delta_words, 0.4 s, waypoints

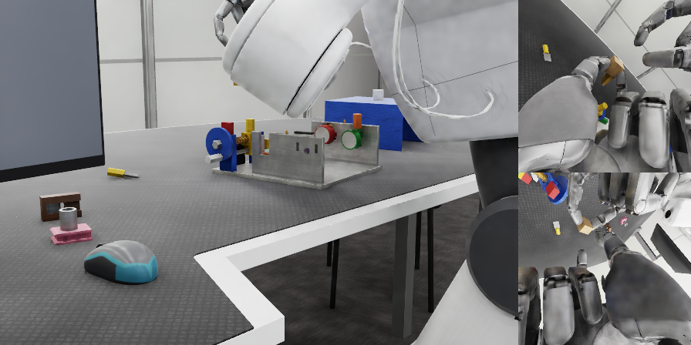R -41 -5 1220, -17 92 -36, 90 0 -44, 29, tips -52 -78 196, -50 -116 196, -28 -79 94, -8 -80 88, 11 -86 81. L -43 42 1205, -87 -15 46, 46 3 89, 16, tips -46 86 188, -46 113 190, -26 85 90, -5 87 85, 13 92 75. Camera 251, 0 20 98, 100 0 0

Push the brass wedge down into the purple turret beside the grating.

R left 6 down 41 near 14 cw 1 open 2t500500500m500500500 L right 0 tipaway 0 close 16t500499500i500500500
